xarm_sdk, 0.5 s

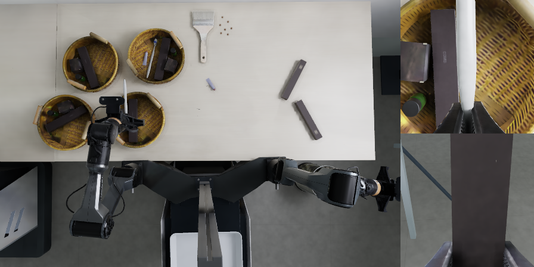R -86 -719 146, -18 -89 -41, -98 17 8, 27. L 212 276 207, 29 -3 -96, -4 -100 2, 5. Camera 110 2 1146, 4 1 -100, -3 -100 -1
right.set_servo_cartesian([-86.5, -719.3, 145.5, 169.6, -65.3, -90.1])
right.set_gripper_position(232)
left.set_servo_cartesian([212.5, 276.5, 207.3, 178.9, -17.0, -1.8])
left.set_gripper_position(43)

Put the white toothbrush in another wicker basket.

right.set_servo_cartesian([-114.5, -725.3, 153.1, 175.0, -76.2, -99.9])
right.set_gripper_position(203)
left.set_servo_cartesian([212.5, 276.4, 207.3, 178.9, -17.0, -1.8])
left.set_gripper_position(0)
